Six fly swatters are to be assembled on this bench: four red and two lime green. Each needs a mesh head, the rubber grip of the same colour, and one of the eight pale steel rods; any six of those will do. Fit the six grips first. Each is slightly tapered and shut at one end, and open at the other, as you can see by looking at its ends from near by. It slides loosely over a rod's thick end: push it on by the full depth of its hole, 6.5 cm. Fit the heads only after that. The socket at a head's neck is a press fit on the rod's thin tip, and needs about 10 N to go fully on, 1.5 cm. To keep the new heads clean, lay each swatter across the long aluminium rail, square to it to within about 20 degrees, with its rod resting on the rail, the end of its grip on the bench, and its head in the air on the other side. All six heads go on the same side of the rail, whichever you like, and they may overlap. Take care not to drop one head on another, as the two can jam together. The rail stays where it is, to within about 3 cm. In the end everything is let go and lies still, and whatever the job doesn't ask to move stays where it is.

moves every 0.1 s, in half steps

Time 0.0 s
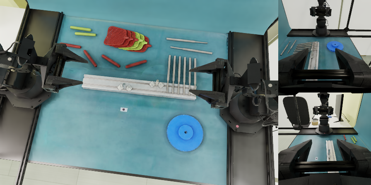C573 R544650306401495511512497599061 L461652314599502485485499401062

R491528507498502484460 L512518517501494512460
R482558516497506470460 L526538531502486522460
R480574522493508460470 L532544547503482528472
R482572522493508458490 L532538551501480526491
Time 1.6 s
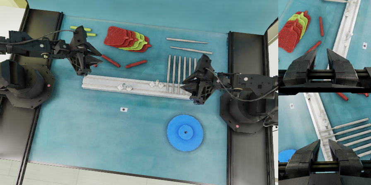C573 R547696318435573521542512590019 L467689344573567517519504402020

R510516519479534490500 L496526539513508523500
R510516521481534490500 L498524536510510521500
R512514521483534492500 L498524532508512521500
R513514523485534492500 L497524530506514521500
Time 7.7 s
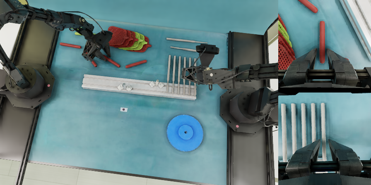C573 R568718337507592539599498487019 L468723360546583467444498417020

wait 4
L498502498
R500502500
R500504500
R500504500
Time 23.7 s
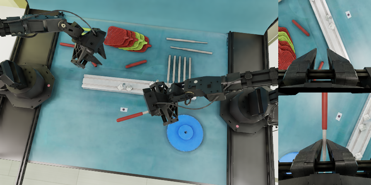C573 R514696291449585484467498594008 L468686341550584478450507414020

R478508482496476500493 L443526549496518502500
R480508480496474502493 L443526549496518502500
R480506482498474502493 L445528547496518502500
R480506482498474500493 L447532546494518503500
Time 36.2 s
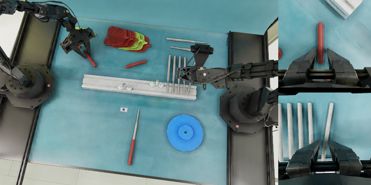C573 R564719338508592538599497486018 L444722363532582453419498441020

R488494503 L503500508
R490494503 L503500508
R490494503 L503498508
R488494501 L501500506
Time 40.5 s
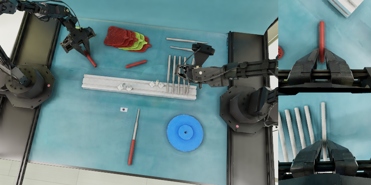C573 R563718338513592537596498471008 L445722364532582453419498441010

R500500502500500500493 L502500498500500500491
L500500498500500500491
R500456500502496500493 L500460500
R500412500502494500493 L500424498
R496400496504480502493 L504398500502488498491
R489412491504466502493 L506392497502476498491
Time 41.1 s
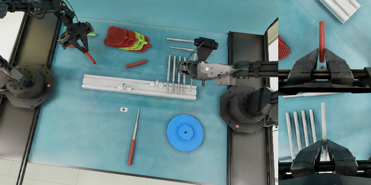C573 R563706338511591539598497479008 L445710364534582454422497437010

R482426480504458502493 L512398483502468498491
R477434472506456501493 L518402468502466498491
R470448465506458501493 L528428444500468498491
R467458461504460502493 L534452428500472498491
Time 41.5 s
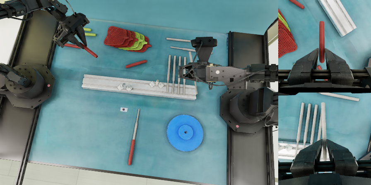C573 R559696333500590543600497505008 L448695359543582463438498422010

R472470469504468502493 L529472436500480498491
R472476467504470504493 L531482436500480498491
R465480462504468504493 L534488430500474498491
R468482463504470504493 L531492434500480498491
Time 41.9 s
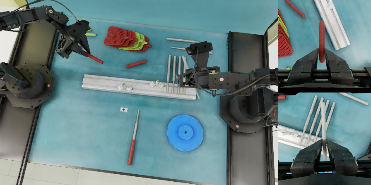C573 R554693327492590544597497524008 L454691348548583471451498413010

R466482464504468504493 L530494432500480498491
R463482460504466504493 L532492432500474500491
R466486466504470504493 L529494436500480500491
R465486462505468506493 L531494436502480498491
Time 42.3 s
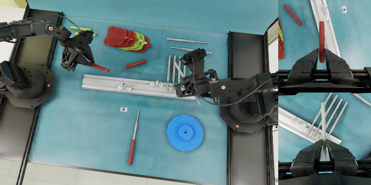C573 R549691320483589543591497542008 L459690337552583478465497406010

R463484460505466506493 L533496436502476498491
R468484463505470506493 L529494438504482498491
R465484462503468506493 L531494436504482498491
R463484458503466506493 L533492436504478500491
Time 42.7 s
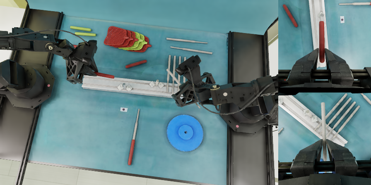C573 R544690313474588541581497558008 L463689326553584487482496402010

R465486462503470506493 L533490440506484497491
R465486460503468506493 L539486439507486495491
R463484458503466506493 L545484436507480495491
R465486462503470506493 L541482439506486495491
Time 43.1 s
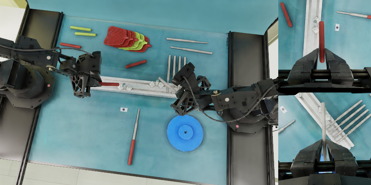C573 R539688306464586536568498573008 L468689316553584496497497400010

R465486460503470506493 L543480439507486493491
R463488458502468504493 L546482442506482495491
R465488460500470504493 L546482440506486495491
R466488468500476504493 L547484456506490495491
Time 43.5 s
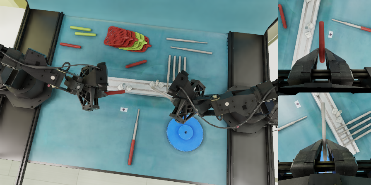C573 R534686300457585530554498584008 L474687307554584505510499401010

R467490476500482504493 L547486474506492495491
R469490479498484504493 L542488483504494496491
R474492483498486504493 L537490486502496496491
R476492487498490504493 L530490484
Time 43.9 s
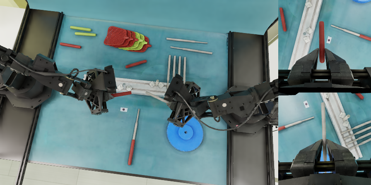C573 R530686297454585526546498589008 L480687305553584509516500401010

R479492490500492504493 L527490487502498496491
R481492490500492504493 L525490487
R483492492500494502493 L521488488
R487494493 L517490488
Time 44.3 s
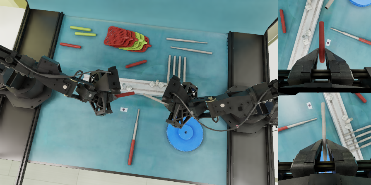C573 R528685296453585525543498590008 L483687304553584511519501402010

R489494495 L513488488
R489494495 L513490488
R489494495 L511490489
R492494497 L511490489
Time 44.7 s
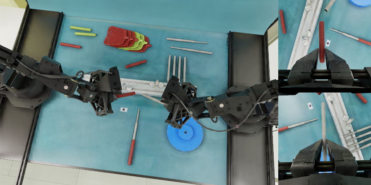C573 R528685296453585524543498590008 L483687304553584511519501402010

R492496497 L511490489
R492496497 L511490489
R489494495 L511492489
R492496497 L511492489
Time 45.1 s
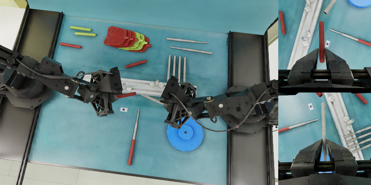C573 R527685295452585524543498590008 L484687304553584511518501402010

R494498497 L509492491
R496498496 L509492493
R496498496 L509492493
R496498498 L507492493
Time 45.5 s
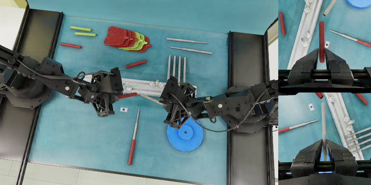C573 R526685295452585524543498590008 L485686303554584511518501402010

R496498498 L505494493
L504496496
hold
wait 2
R490502497493512505493
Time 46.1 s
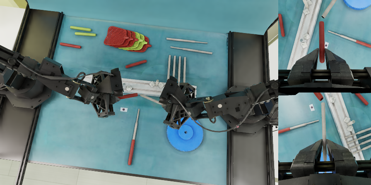C573 R526685295452584524543499590008 L485686303555583510517501401010

R479504492485524508493
R481502494489520505493
R488500497494508503493
R494500501
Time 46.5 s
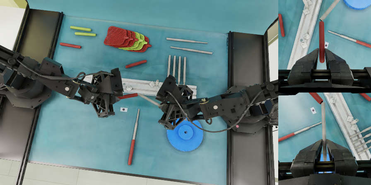C573 R523685294452584523551505586008 L485686303555583510517501401010

hold
hold
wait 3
R500500502506494497493
R500500502509486495493
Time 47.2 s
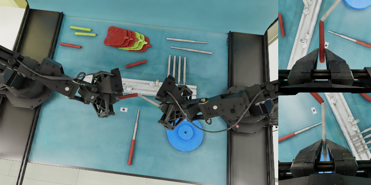C573 R523685294452584523549504587008 L485686303555583510517501401010

R502500500511482495493
R502500500511482495493
R500500500508488497493
R498500500504494500493
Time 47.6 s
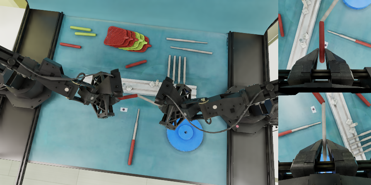C573 R523685294452585524543499590008 L485686302555583510516501401010

R498500502502492500493 L500500504500502500491
R501500506502486500493 L499500508500506500491
R501498510502480500493 L499500512500512500491
R504498516504476502493 L498498516500518500491
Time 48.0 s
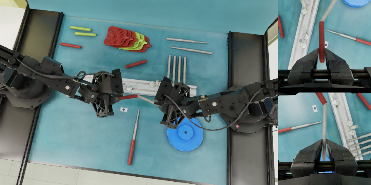C573 R523686295451585520535498594008 L485686303554584507511501401010

R504498520502476504493 L498498516498520498491
R504498520500476504493 L498496514498520498491
R504498520500478504493 L498496514498520498491
R504498520498480504493 L499496512498520496491
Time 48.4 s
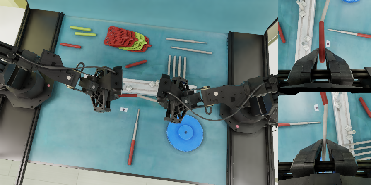C573 R523686298449585513521497598008 L485686305554584500498501400010

R504496514498486504493 L499496510498512496491
R503498512498490502493 L499498508498510498491
R501500512498488502493 L499498506498514498491
R499500510496492502493 L497498506498512498491
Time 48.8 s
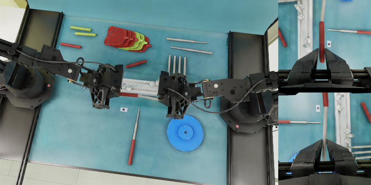C573 R523685300447584508512498599008 L486686307555584495489501401010

R497500510 L496498504496506498491
R498502504 L494500501
R500502504 L494500499
L494500499
